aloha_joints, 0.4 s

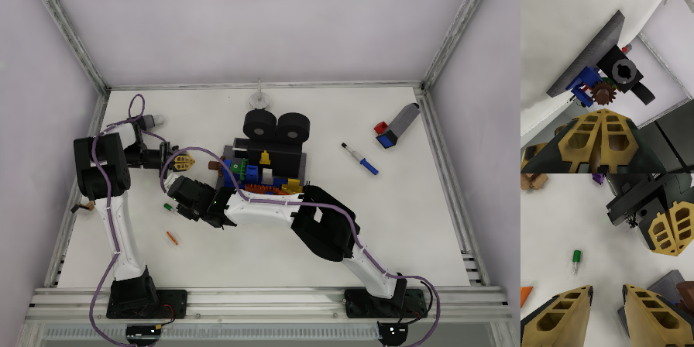R joints 67 130 98 -17 20 -3, 279 210 72, 55 44 -71, 79 -54 28, 37. L joints 10 137 94 -90 76 0, 379 212 92, 2 -98 -18, 70 -12 71, 0. Camera -159 -4 966, 49 2 -87, 0 -100 -2
[0.183, 2.383, 1.645, -1.568, 1.328, -0.007, 0.00, 1.162, 2.267, 1.717, -0.294, 0.344, -0.050, 0.39]

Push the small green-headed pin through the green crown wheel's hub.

[0.183, 2.383, 1.645, -1.568, 1.329, -0.007, 0.00, 1.178, 2.245, 1.409, 0.339, 0.162, 0.050, 0.40]
